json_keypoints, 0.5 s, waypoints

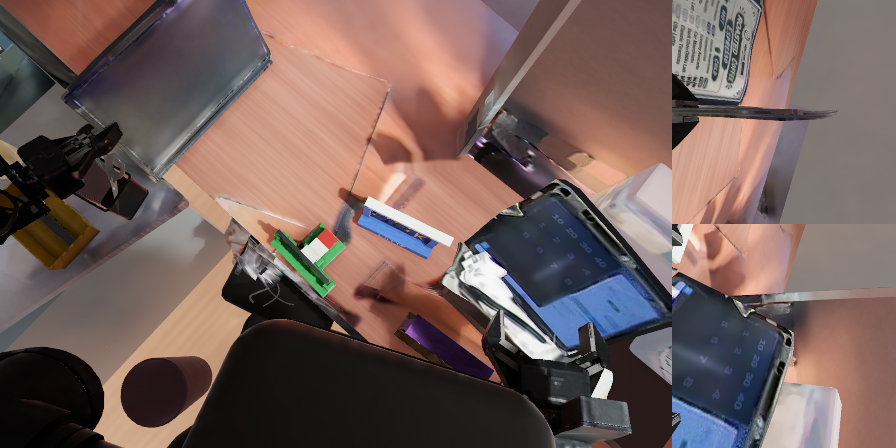R 253 -222 214, 94 17 -28, 17 -98 0, 107. L 321 451 153, 86 -45 -25, -38 -88 28, 5. Camera 154 28 853, 19 6 -98, 31 -95 0
{"right": {"points": [139.8, -242.1, 247.5, 242.1, -159.7, 213.6, 264.2, -284.3, 213.7]}, "left": {"points": [218.0, 504.2, 182.5, 316.5, 439.6, 156.4, 326.0, 461.7, 149.5]}}

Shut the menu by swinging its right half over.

{"left": {"points": [249.8, 575.8, 147.6, 344.9, 503.5, 132.1, 350.7, 516.8, 118.3]}}
